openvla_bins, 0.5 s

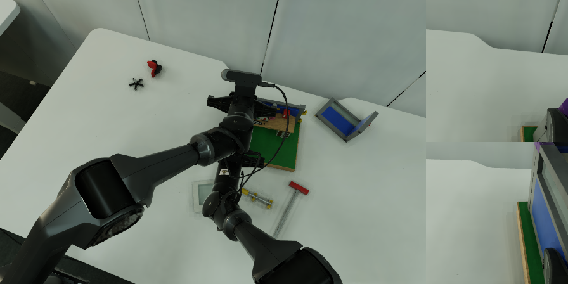R 61 -13 738, 20 -71 67, 98 19 -10, 12. L 80 -120 712, 16 -49 86, 98 17 -8, 15. Camera 733, 0 -40 -92

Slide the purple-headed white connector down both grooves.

128 128 128 128 128 128 0 128 128 128 128 128 128 0
